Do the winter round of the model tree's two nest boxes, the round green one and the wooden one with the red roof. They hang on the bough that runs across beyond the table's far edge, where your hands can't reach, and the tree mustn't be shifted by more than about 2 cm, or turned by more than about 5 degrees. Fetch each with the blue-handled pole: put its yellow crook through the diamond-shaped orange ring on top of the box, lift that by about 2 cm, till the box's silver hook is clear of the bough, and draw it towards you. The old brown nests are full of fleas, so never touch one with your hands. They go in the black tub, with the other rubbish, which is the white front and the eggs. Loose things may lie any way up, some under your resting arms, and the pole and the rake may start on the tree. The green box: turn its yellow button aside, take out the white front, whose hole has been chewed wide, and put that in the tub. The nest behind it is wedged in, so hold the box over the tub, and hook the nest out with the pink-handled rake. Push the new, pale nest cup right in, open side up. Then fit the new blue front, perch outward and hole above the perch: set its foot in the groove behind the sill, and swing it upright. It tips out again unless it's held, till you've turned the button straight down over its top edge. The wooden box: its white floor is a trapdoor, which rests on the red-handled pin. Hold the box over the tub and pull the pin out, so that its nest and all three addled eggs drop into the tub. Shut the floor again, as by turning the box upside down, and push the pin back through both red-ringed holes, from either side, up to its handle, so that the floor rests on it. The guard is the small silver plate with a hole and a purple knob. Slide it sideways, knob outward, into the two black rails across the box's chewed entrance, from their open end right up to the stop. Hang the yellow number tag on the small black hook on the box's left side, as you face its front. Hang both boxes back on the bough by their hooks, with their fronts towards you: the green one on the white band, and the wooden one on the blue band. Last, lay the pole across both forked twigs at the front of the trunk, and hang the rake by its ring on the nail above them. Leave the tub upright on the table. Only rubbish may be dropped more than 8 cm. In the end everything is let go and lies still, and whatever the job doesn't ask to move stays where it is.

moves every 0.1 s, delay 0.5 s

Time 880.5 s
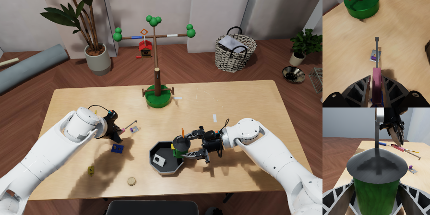C555 R514713352406533494494501600056e595659286 L456720372537586536565504424013e389658285

L516489488500512500490e498483510
L520487483500515501490
L517489487500511500490
L517489489500511499490
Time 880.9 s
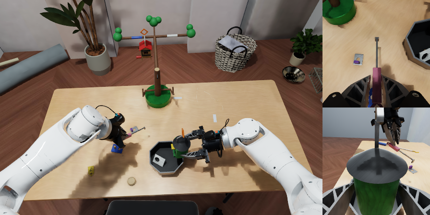C555 R514713352406533494494501600056e595659286 L464716365542587527550502413013e388653288

L518489486500513499490
L519488487500512499490
L511493493500506500490
L510494494501505500490
